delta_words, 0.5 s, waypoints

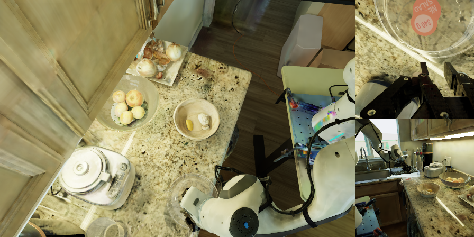R 22 860 91, -37 91 21, 14 28 -95, 29. Camera 961, 0 89 46, 100 0 0

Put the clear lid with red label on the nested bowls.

R right 70 up 15 near 16 tipaway 30 cw 1 tipleft 2 open 1
